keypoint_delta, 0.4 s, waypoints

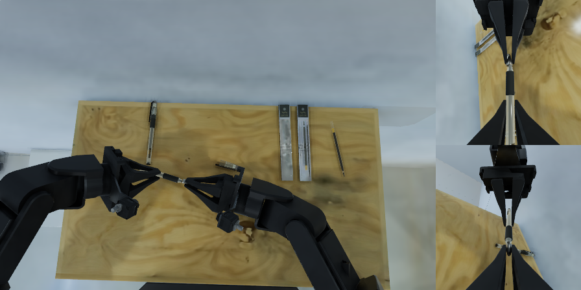R -53 712 85, -96 4 29, 23 -55 81, 6. L -126 708 102, 80 57 18, -23 57 -79, 10. Camera 816, 0 98 22, 100 0 0

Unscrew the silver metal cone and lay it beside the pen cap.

R540486491504522503499531494 L501499500503494506499505490
